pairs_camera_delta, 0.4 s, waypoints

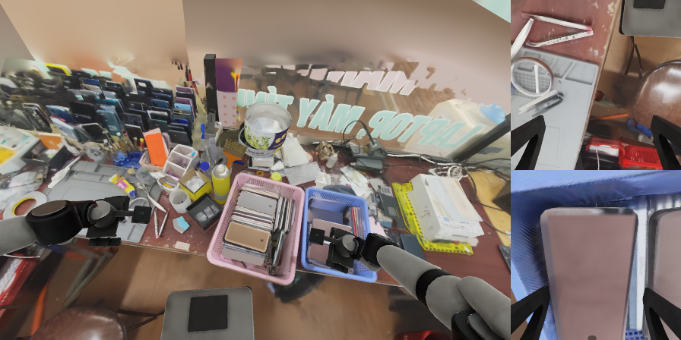R 253 278 700, -17 51 84, 33 -78 53, 78. L -396 167 610, -11 52 84, 10 85 -52, 89. Camera 814, 8 -55 -83

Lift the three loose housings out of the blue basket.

R: position x=+1 y=+13 z=+5 rotation rx=-0.9 ry=+0.2 rz=+0.4 grip=-1
